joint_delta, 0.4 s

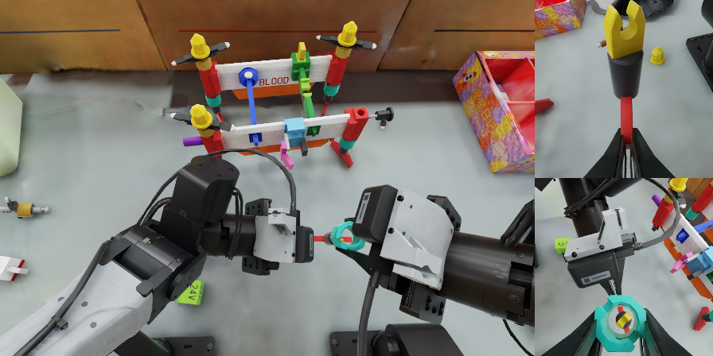R joints 0 42 59 -76 -40 -61, 145 -91 256, 40 64 -65, 91 -38 19, 30. L joints -31 66 29 -7 47 47, 173 -52 135, 4 -88 -47, -98 6 -19, 7. Camera 80 6 553, 43 -1 -90, -3 -100 0

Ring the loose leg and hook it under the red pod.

R479491459520487487470 L500500500500500500493
